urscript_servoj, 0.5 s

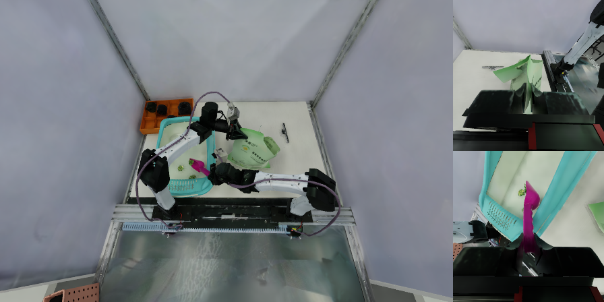R joints 73 86 55 -3 17 39, 155 95 154, 52 67 -54, 55 -74 -40, 20. L joints -33 100 81 2 63 8, 304 -69 282, -11 -98 -14, -99 9 14, 10. Camera -162 -7 970, 49 3 -87, 2 -100 -3
servoj([1.2741, 1.5072, 0.9564, -0.0526, 0.2941, 0.6835]) # right
rq_move(197) # right
servoj([-0.5790, 1.7526, 1.4198, 0.0299, 1.0916, 0.1357]) # left
rq_move(226) # left

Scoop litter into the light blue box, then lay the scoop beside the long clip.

servoj([1.2793, 1.5093, 1.0004, -0.0078, 0.2623, -0.4042]) # right
rq_move(255) # right
servoj([-0.5721, 1.7538, 1.4131, 0.0247, 1.0716, 0.1556]) # left
rq_move(254) # left
